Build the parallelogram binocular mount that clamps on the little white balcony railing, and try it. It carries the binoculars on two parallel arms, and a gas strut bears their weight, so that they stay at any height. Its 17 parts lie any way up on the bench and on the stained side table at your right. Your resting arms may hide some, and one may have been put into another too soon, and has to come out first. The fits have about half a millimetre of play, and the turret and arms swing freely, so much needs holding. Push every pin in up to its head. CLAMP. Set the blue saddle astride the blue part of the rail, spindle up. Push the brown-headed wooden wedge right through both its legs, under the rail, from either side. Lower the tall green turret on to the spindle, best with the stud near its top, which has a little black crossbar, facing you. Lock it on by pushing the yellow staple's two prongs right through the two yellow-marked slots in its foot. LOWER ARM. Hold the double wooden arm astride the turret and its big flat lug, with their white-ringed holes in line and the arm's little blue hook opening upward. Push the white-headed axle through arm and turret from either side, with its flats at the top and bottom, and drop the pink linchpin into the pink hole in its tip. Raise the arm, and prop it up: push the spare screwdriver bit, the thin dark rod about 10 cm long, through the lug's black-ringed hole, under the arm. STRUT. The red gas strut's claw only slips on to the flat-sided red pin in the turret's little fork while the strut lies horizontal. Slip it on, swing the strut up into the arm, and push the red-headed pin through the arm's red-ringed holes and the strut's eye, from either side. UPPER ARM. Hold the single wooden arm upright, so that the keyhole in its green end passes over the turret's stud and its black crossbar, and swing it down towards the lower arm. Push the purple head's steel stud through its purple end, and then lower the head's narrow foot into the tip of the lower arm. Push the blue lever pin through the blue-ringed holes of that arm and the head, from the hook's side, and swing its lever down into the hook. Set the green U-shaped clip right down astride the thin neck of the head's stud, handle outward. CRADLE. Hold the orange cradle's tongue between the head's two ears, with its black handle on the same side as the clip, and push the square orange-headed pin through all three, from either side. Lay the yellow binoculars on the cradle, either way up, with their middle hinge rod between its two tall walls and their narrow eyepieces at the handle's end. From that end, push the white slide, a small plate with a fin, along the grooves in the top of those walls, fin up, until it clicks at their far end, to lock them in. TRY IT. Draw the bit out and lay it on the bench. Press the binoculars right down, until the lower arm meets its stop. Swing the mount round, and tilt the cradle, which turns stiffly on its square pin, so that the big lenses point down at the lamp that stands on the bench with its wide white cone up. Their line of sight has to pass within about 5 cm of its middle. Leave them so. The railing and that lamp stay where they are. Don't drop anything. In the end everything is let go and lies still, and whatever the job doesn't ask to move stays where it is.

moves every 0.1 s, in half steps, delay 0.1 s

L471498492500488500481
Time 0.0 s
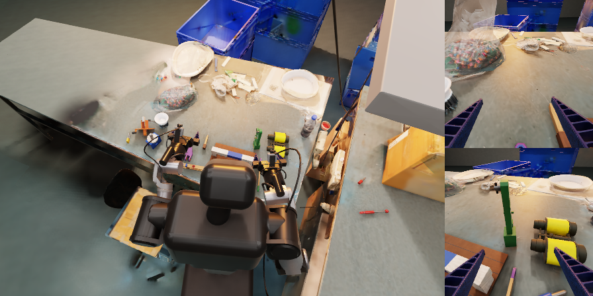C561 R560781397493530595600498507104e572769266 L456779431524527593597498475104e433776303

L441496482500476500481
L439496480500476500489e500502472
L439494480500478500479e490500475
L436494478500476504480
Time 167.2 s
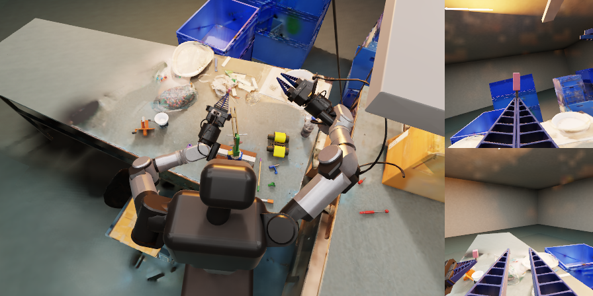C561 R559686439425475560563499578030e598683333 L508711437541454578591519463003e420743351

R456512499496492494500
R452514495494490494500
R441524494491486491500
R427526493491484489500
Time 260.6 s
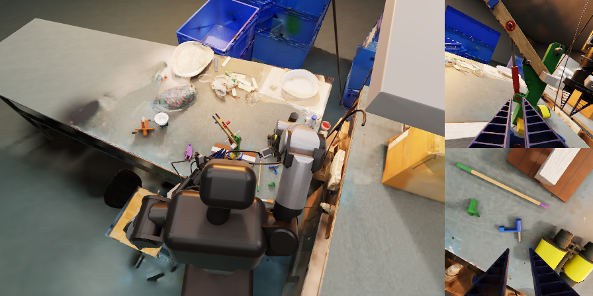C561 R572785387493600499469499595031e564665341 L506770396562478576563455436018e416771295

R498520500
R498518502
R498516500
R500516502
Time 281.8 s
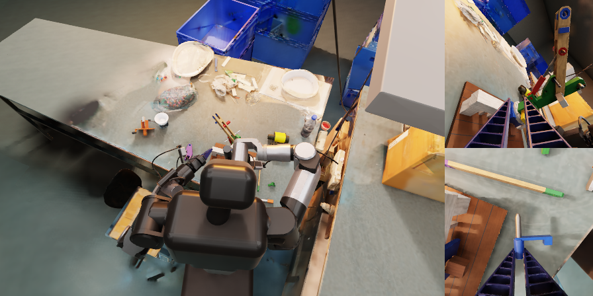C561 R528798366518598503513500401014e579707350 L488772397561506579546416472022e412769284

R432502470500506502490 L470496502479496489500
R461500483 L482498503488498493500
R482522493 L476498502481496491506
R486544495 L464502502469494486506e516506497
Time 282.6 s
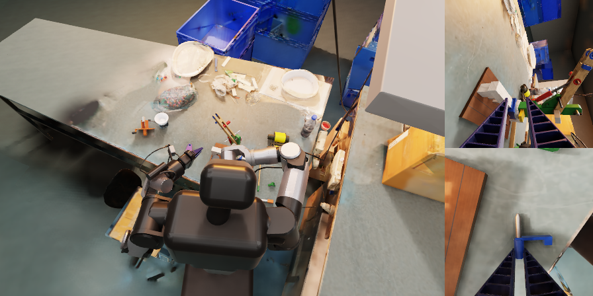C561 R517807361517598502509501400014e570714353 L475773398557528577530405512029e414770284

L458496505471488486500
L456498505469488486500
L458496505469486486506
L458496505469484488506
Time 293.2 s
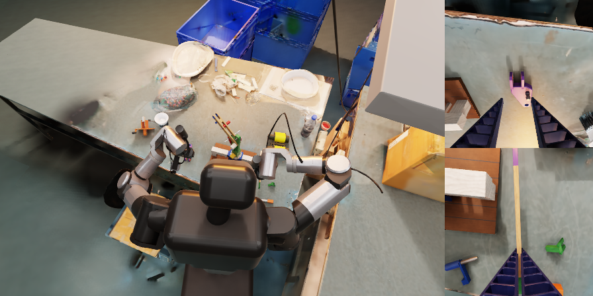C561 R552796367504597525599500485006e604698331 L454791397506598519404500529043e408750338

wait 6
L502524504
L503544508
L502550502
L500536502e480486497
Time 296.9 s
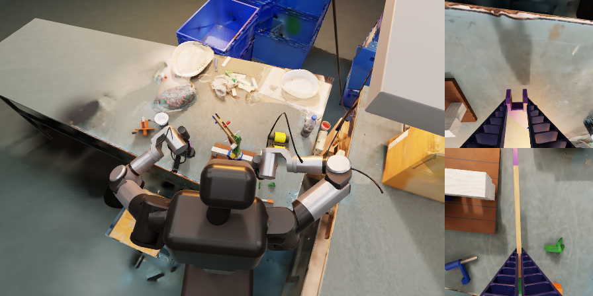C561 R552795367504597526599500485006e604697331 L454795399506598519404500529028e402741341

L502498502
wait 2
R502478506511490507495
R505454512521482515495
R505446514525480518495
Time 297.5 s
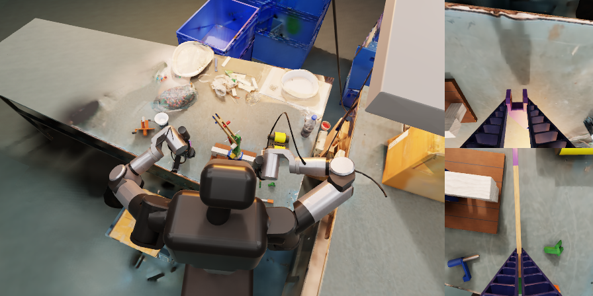C561 R553792369499595531599504490006e607696327 L454795399506598519404500529028e402740341

R503448510525480518495
R505448510525482518495
R505448510525482516495
R505448512527482516495
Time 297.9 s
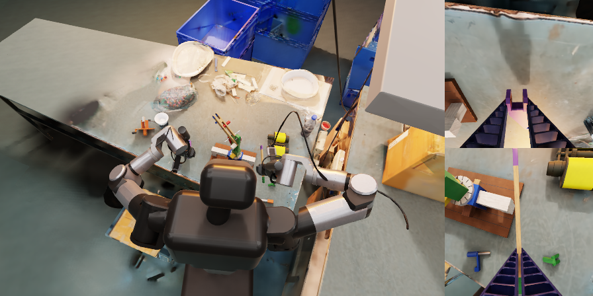C561 R554780372481586547598518507006e615689308 L454795399506598519404500529028e402740341

R505448512527482516495
R509450509527484514495
R509450511527484514495
R507450510527484514495
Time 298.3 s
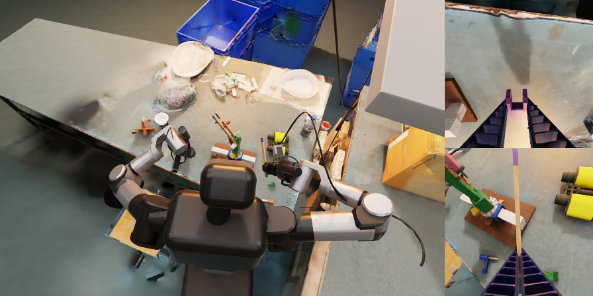C561 R554768375464572560593525526006e617684291 L454795399506598519404500529028e402740341

R511448513529486514495
R499454516529488514495
R487458519529490514495
R463466516529488514495
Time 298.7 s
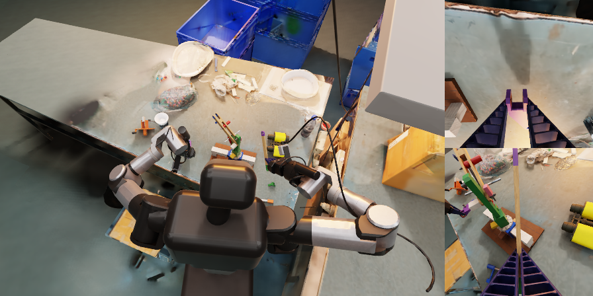C561 R553757378450553569587527542006e617682282 L454795399506598519404500529028e402740341

R449470517529488512495
R463484510519494509495
R457480513521496509495
R441476514527492512495
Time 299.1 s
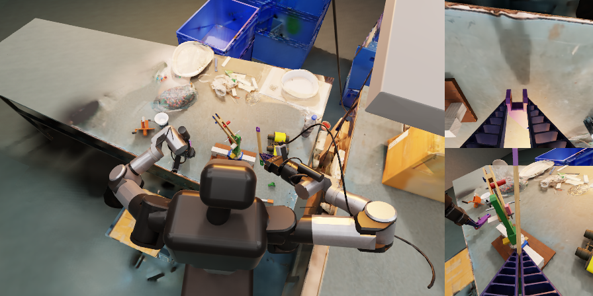C561 R545751381442535573581524553006e618684285 L454795399506598519404500529028e402740341

R458486507517492509495
R460486507516494507495
R449474515527494510495
R460486507517494509495
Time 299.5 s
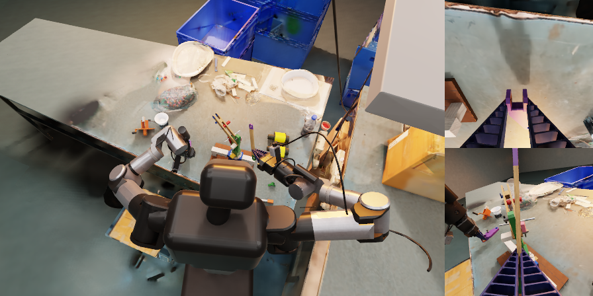C561 R535746384436518575577519561006e618688294 L454795399506598519404500529028e402740341

R462488508518494507495
R449476517529494510495
R461486511517496509495
R465486512517496509495
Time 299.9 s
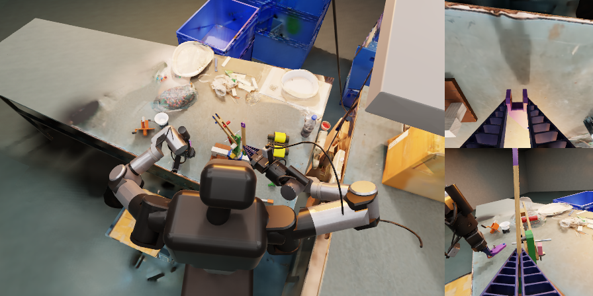C561 R525741386432502573573513568006e618695305 L454795399506598519404500529028e402740341

R455476517527496510495e489558549
R461484511520496507495e490550537
R473486512516498507495
R473484514518498507495
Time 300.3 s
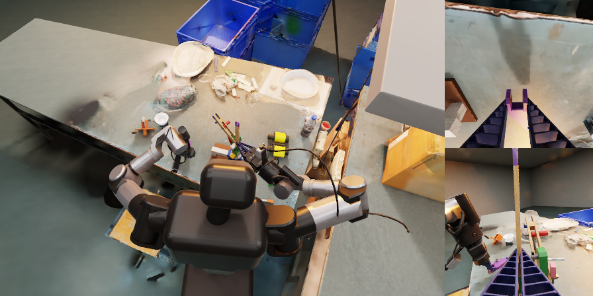C561 R517737388430487570570506571006e616703313 L454795399506598519404500529028e402740341

R473488512514498507495
R479490511512500505495
R486494507508500503495
R499498510
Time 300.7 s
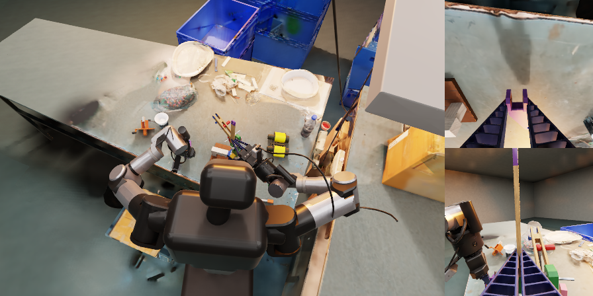C561 R512734390430477568569502572006e613709319 L454795399506598519404500529028e402740341

R509500513
R509500513502500502495
R509500513
R511500513
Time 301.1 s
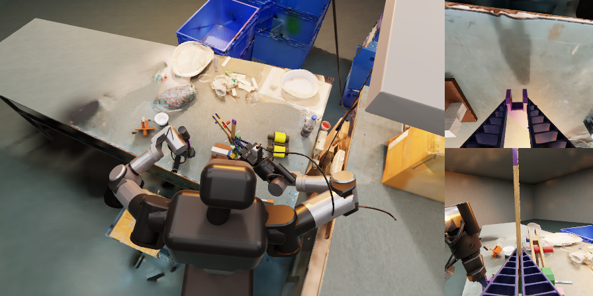C561 R513734392430476567569502572006e613709319 L454795399506598519404500529028e402740341

R509498511
R507498508
hold
hold
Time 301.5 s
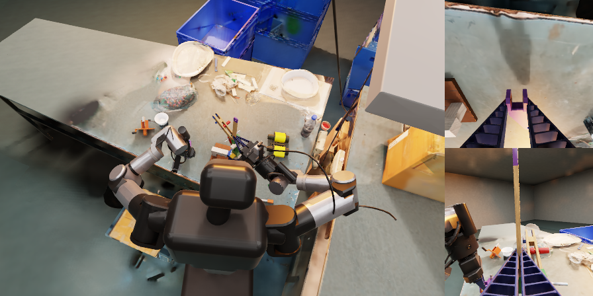C561 R515734394430475567569502572006e613709320 L454795399506598519404500529028e402740341

hold
L506492506504514500490
L511484509508530501490
L511482511510536501490
L513484511510536501490
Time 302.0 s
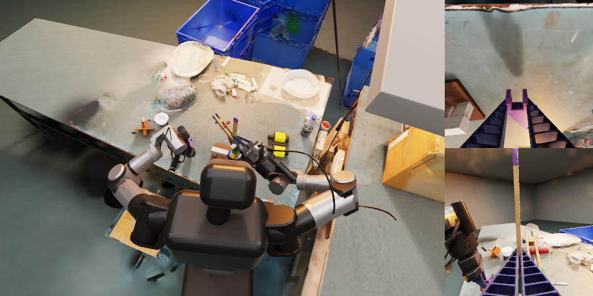C561 R515734394430475567569502572006e613709319 L456793401509597522410498543028e401739341

L513484509510534503490e486476503
L513482509510536503490e488476505
L511482507510536503490
L512482507510534503490
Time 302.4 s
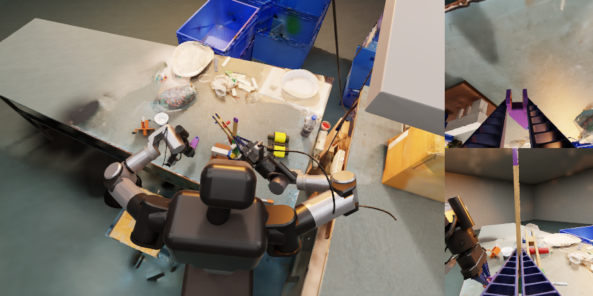C561 R515734394430475567569502572006e613709319 L459789403513595527425492566028e398735341

L513480509510534503490
L513482509512534505490
L512482507512534505490
L514482505512534505490
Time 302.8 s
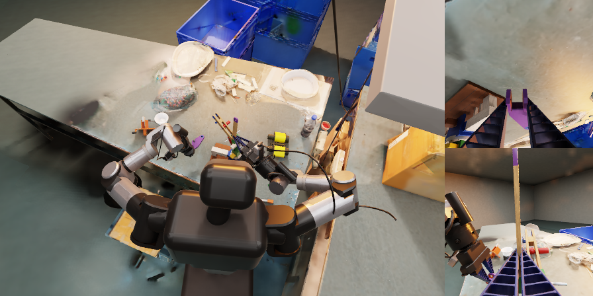C561 R515734394430475567569502572006e613709319 L462785405518593531445483582028e397732341

L512480505512534505490
L512480505512534505490
L512480505514534505490
L514480505514534505490
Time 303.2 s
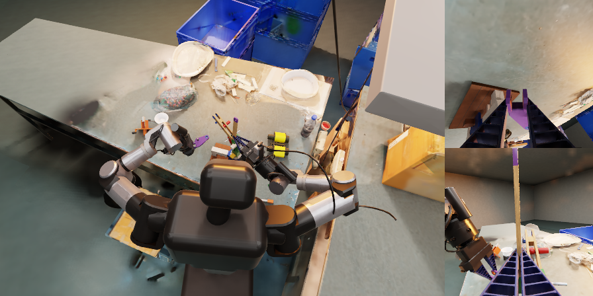C561 R515734394430475567569502572006e613709319 L465781406523591535469473591028e395730341

L514480503514532505490e498500498
L514478503514532505490e498502498
L514480501514532505490
L512480501514532505490
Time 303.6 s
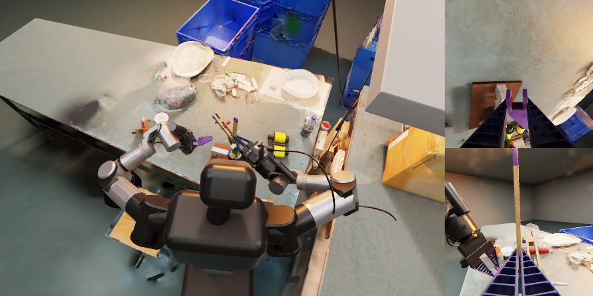C561 R515734394430475567569502572006e613709319 L468776407529588539494461592028e395729341

L512480501516532507490
L512480503516532507490
L514478501516532507490
L512478501516530507490
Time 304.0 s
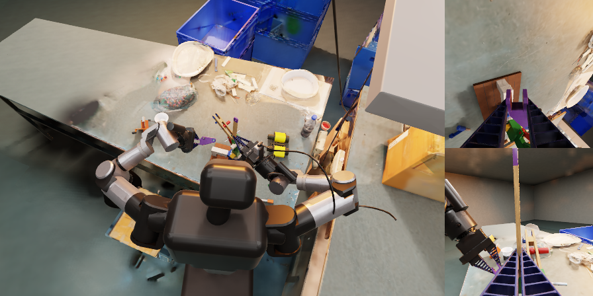C561 R515734394430475567569502572006e613709319 L471772408534584542519450585028e393727340

L514478499518532507490
L512478499518532507490
L512478499518530507490
L512478499518528507490
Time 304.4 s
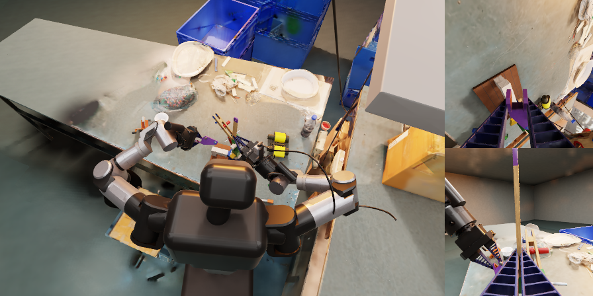C561 R515734394430475567569502572006e613709319 L473767408540580544541441570028e392725340

L512476497519530509490
L512476497519530509490
L512476499521530509490e498502498
L512478497521530509490e498504496
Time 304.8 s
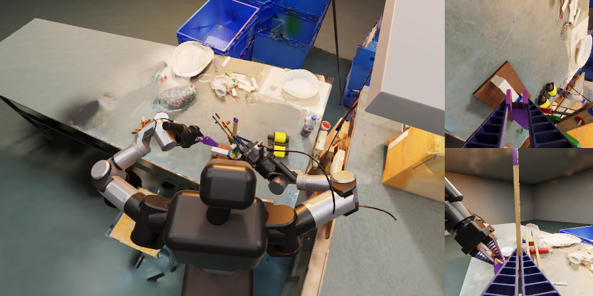C561 R515734394430475567569502572006e613709319 L476762408545576546559435549028e391723340

L512480495520528507490
L512480495520528507490
L510480495521528509490
L510480495521526509490
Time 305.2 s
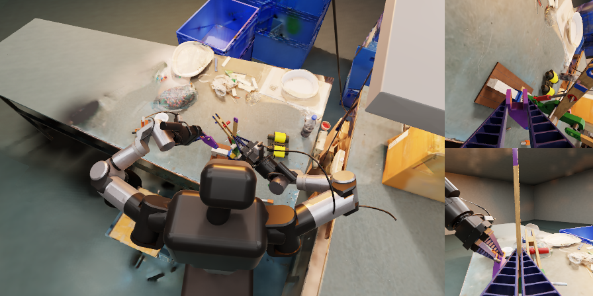C561 R515734394430475567569502572006e613709319 L479757407551572548571434524028e390723339

L512478495521526509490
L512478493523528511490
L512476495523528511490
L512476495523526509490
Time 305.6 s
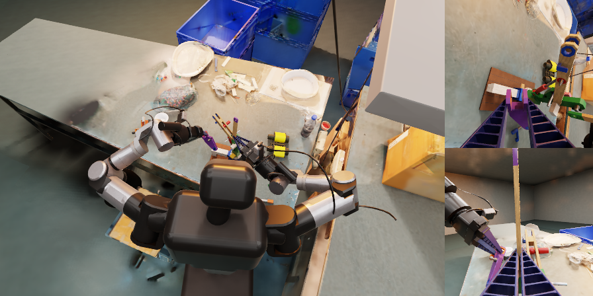C561 R515734394430475567569502572006e613709319 L481753406556568548578438497028e389721338

L510476495525526508490
L509478491525526508490
L507480491523526509490
L508480493523526511490
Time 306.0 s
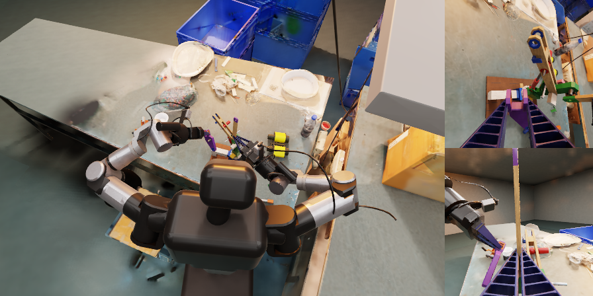C561 R515734394430475567569502572006e613709319 L484747405561562548579446469028e388720338

L508480495525524510490
L510478493525524508490
L509478491525524508490
L507480491525522510490
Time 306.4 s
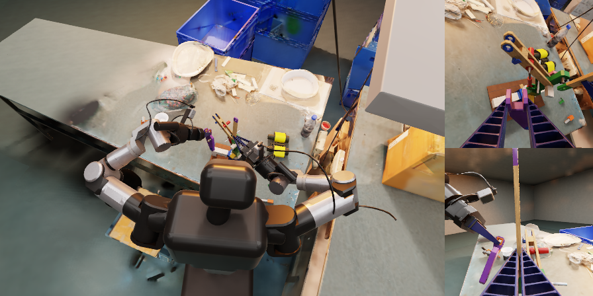C561 R515734394430475567569502572006e613709319 L486743404566558548574460446028e388718337

L504490494514512505490
Le502510500
Le504510502
hold
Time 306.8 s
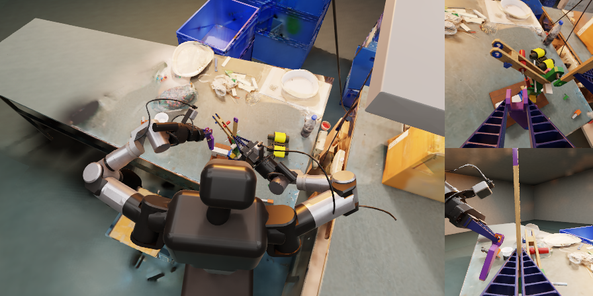C561 R515734394430475567569502572006e613709319 L487740403568556548571468437028e387718336

hold
hold
hold
L504492498510510505490
L508482493523520511490
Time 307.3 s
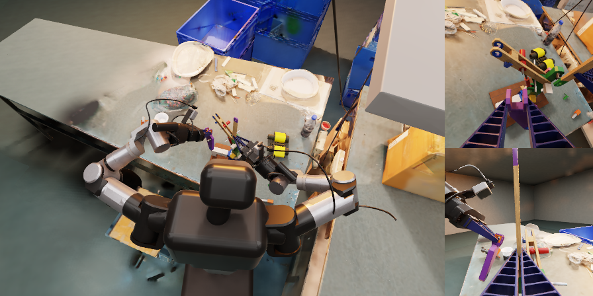C561 R515734394430475567569502572006e613709319 L487740403568556547570470435028e387719336

L510474493527524510490
L510472493529524510490
L510472495529522508490
L509474491529522508490
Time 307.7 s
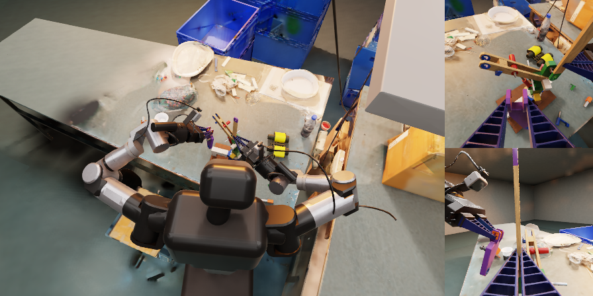C561 R515734394430475567569502572006e613709319 L488736401572552546559490420028e387718336

L504486496514512505490
L502494500
hold
hold
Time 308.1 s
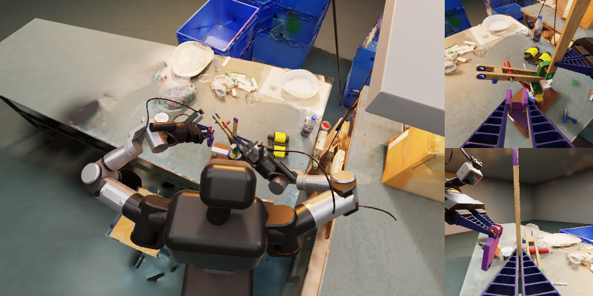C561 R515734394430475567569502572006e613709319 L489734400574550545553499415028e386717336

hold
R502500504502500498495
R507500508504500496495
R509500509
R509502509
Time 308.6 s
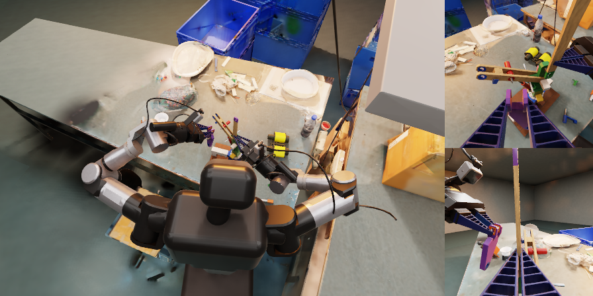C561 R516734395430476567569500572006e613709319 L489733400574550545553499415028e387717336

R509502509
R509500509
R509500509
R509500507
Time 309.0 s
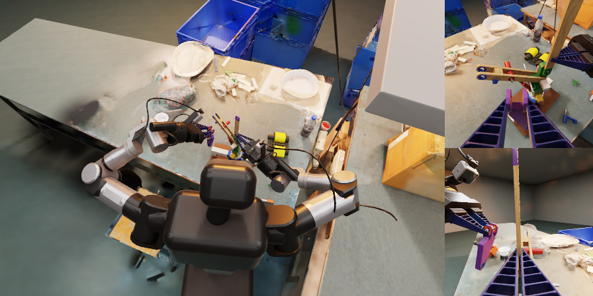C561 R517734397430476567569499572006e613708319 L489733400574550545553499415028e387717336

R504500504
R502500502
hold
hold
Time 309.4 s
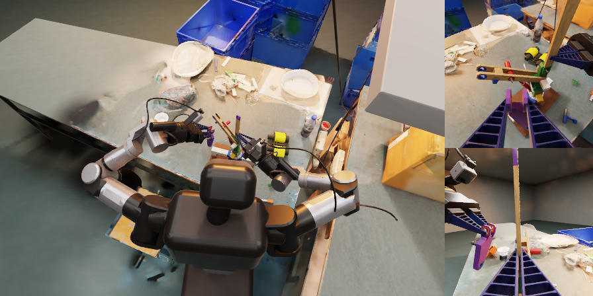C561 R518734398430476567569499572006e613707319 L489733400574550545553499415028e387717336

R496502504489502491495
R491504509479502481495
R486504507474500476495
R484504505474498476495
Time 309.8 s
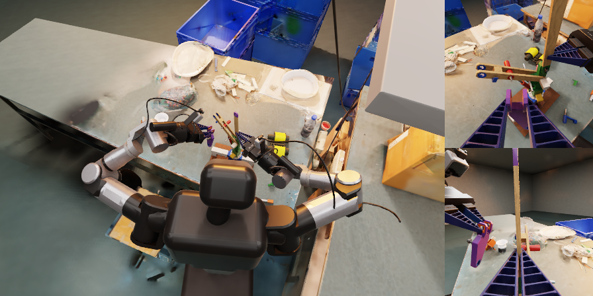C561 R517734400429489570570500571006e614702318 L489733400574550545553499415028e387717336

R486504505474498476495
R486506505476498475495
R486506505476498475495
R486508505476498475495
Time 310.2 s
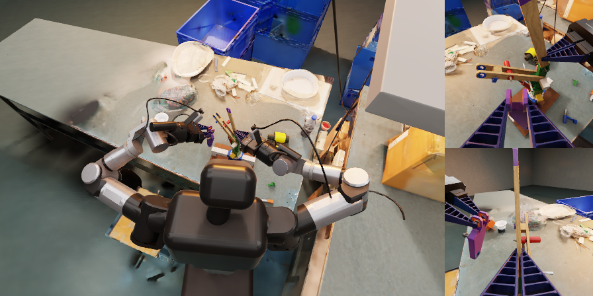C561 R515735402430515569570501571006e612690317 L489733400574550545553499415028e387717336

R488508505476498475495
R488510507476498474495
R494506504489498487495
hold
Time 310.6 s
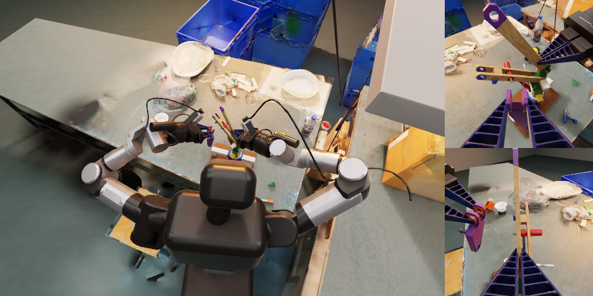C561 R513737403433537564569501572006e605676320 L489733400574550545553499415028e387717336

hold
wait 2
L487476539502496498490
L475452578504492494490
L468438596505490492490
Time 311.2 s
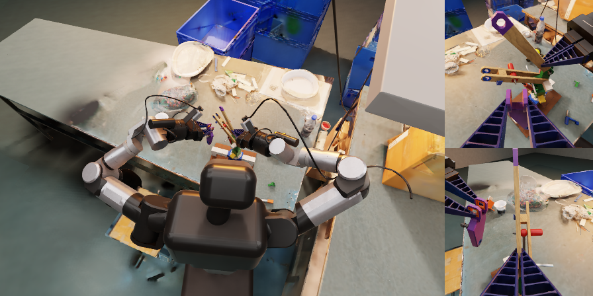C561 R513737403433537564569501572006e604675320 L488730405574549547554499416028e388717337

L468438596506492494490
L468438596506492494490
L468440596503490492490
L468440596503490492490
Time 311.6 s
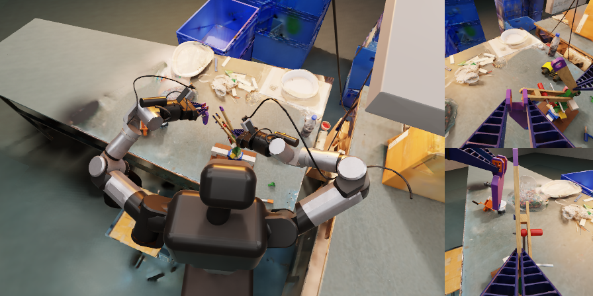C561 R513737403433537564569501572006e604675320 L481718425573544552559499419028e394715344

L468440594505492492490
L510454553505490492490
L551472515505488492490
L558484492506496494490e519512513
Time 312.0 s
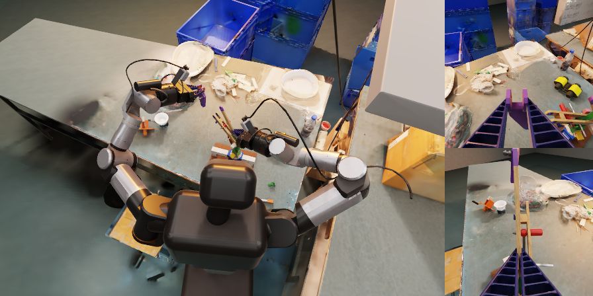C561 R513737403433537564569501572006e604675320 L480708440571538560565498424028e401712351

L555492482506496496490e515516509
L559494478504494494490
L572496469506496494490
L547496481504498498490
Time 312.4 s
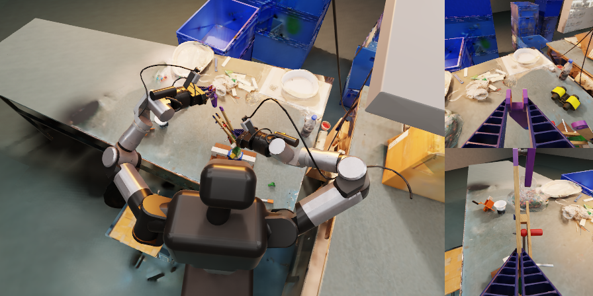C561 R513737403433537564569501572006e604675320 L492706437569533564569496428028e404714353

L545496477504500498490
L543496481504494496490
L550498475506498498490
L539496479504498498490
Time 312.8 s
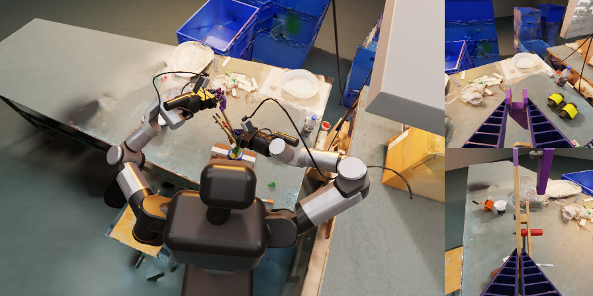C561 R513737403433537564569501572006e604675320 L501706433568529567571496430028e407716355

L531498484
L521498489502500500490
L505498490
L495498486
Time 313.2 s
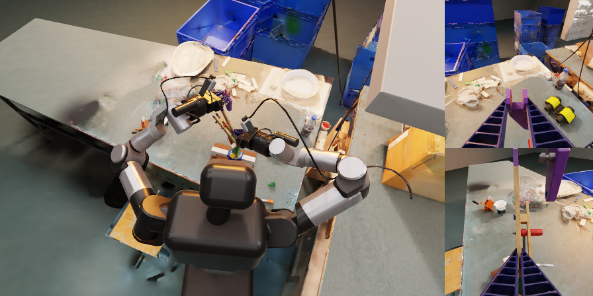C561 R513737403433537564569501572006e604675320 L507705431568528568572496431028e410716356

L489498487
L489500487
L491500487e491512493
L491500489e491512493
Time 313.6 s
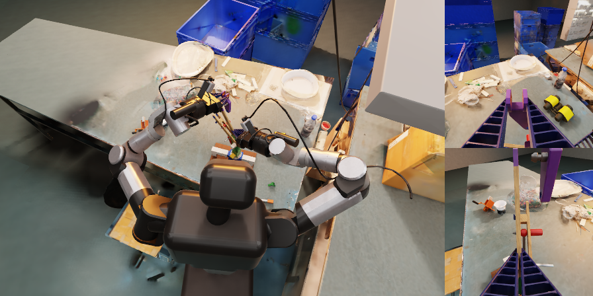C561 R513737403433537564569501572006e604675320 L505705428567528568572496431028e408717355

L495500492
L496500496
hold
hold
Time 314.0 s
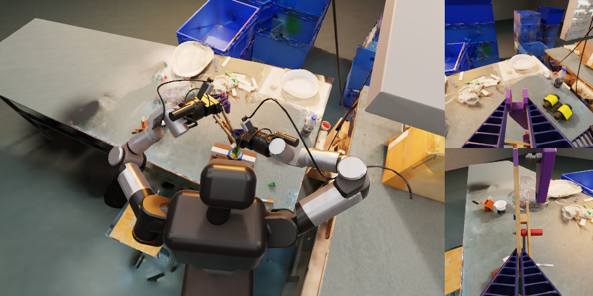C561 R513737403433537564569501572006e604675320 L504705427568528568572496430028e407718354

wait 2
L494502500502498498490
L490502499
L494502498
hold
L498498496
